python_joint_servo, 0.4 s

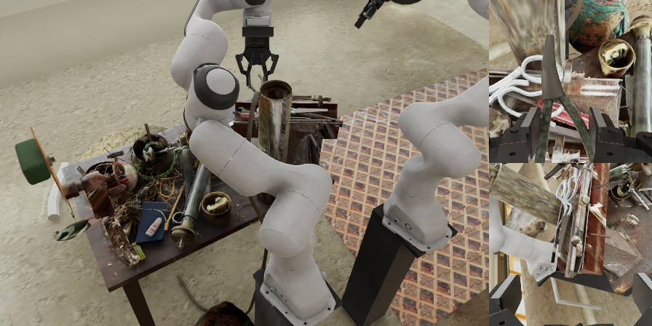R joints -97 58 97 -95 1 74 -83, 450 -332 449, -26 81 -52, 65 -25 -72, 85. L joints -149 -64 82 -81 46 45 103, 457 63 351, -52 31 -80, 51 86 1, 36. Camera -470 640 1150, 59 -34 -73, -50 -86 -1
right.servo_j([-1.687, 1.009, 1.698, -1.651, 0.020, 1.286, -1.454])
right.gripper.move(0.085)
left.servo_j([-2.596, -1.113, 1.437, -1.406, 0.806, 0.794, 1.794])
left.gripper.move(0.036)

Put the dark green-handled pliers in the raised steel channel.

left.servo_j([-2.604, -1.119, 1.433, -1.406, 0.807, 0.794, 1.784])
left.gripper.move(0.000)
